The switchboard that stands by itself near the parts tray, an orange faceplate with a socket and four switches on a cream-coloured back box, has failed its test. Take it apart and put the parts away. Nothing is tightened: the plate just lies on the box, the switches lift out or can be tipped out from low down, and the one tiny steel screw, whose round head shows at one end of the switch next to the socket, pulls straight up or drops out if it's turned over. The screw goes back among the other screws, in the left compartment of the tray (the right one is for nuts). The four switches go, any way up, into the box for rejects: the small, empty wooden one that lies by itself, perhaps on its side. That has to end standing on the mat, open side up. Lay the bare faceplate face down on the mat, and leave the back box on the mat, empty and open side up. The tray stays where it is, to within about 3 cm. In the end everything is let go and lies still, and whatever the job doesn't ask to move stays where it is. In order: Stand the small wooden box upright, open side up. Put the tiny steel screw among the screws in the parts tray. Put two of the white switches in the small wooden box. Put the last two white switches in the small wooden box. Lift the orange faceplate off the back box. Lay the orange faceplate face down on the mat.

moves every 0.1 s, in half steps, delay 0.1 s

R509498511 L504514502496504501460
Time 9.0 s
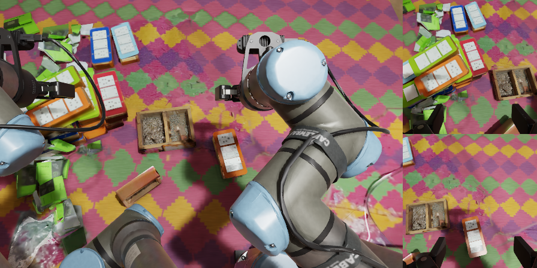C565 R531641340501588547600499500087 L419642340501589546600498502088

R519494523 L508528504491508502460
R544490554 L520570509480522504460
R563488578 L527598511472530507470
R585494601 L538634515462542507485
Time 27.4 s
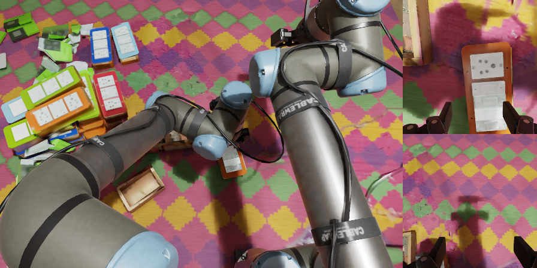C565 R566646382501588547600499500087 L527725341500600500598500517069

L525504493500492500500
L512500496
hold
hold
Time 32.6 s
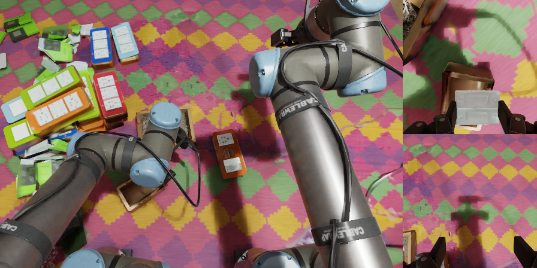C565 R566646382501588547600499500087 L466723314480596482571502430056

L450510479494522502490
L480506491496510501490
L492504496
L498500501
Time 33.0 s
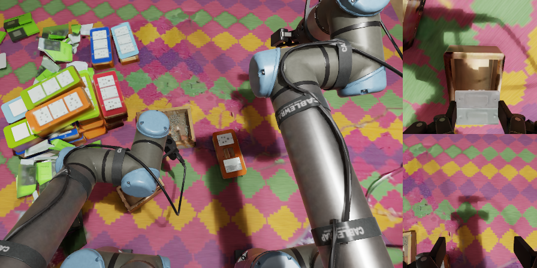C565 R566646382501588547600499500087 L457725311477596482562500421056

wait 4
L509508508
L520516518500502500490
L525540521
L520556518500504500490
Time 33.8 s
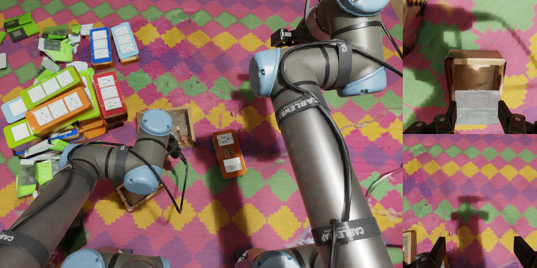C565 R566646382501588547600499500087 L459727313477595482561500421056

L511554507
L504538502
L500516497
L499508498
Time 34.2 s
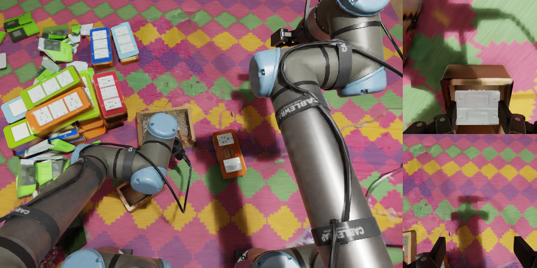C565 R566646382501588547600499500087 L461735315476595482560500420056

hold
hold
L502500499500500500514
L502500499500500500513
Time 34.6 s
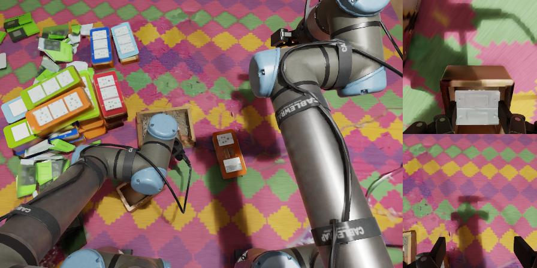C565 R566646382501588547600499500087 L461736314476595482560500420056

L502484499500500500513
L502466499500500500506
L522438505504490499500
L544424510506480498500
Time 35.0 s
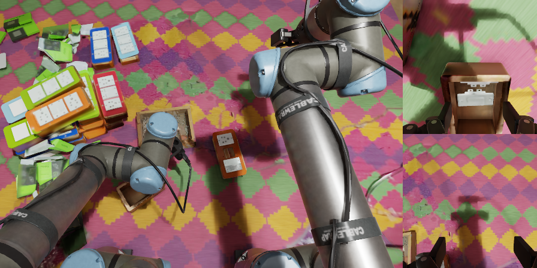C565 R566646382501588547600499500087 L461732314476595482561500420069

L592436518512458496500
L624458523515444493500
L651482524518434493500
L654490524518434493500
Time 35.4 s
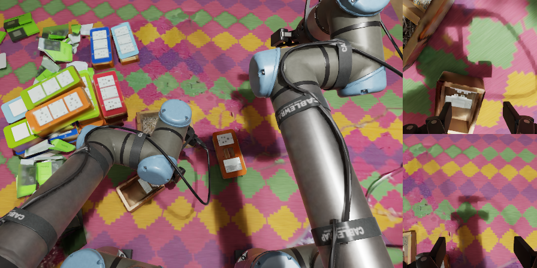C565 R566646382501588547600499500087 L478722317484597484580503439069

L655500526516434495500
L654502527518432493500
L654508527518432493500
L655512526518432493500
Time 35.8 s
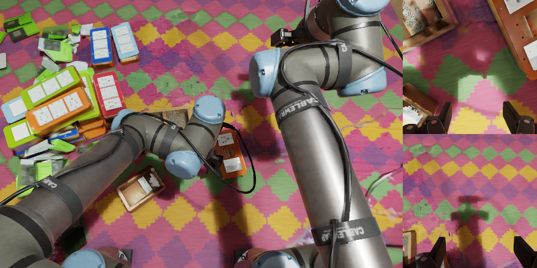C565 R566646382501588547600499500087 L506721322493599490597504478069

L638518524516440495500
L620520521513446494500
L581516514509464498500
L556512509506476498500
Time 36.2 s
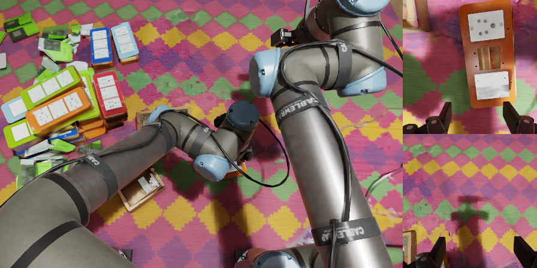C565 R566646382501588547600499500087 L529724326499600498599501515069

L524506504503490500500
L511504501
hold
hold
